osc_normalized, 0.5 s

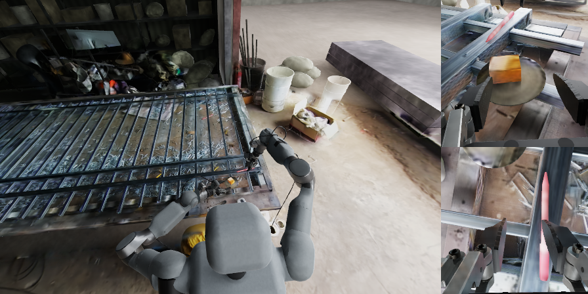R 632 -190 139, -7 35 -94, 98 19 0, 38. L 532 -34 113, 48 -79 -40, -85 -52 0, 60. Camera -120 38 1153, 70 -4 -71, -9 -100 -3

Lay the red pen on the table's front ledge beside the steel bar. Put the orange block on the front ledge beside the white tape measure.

[0.105, -0.021, -0.032, -0.011, -0.006, -0.008, 0.25, 0.077, -0.029, 0.002, -0.020, -0.002, 0.045, -0.24]
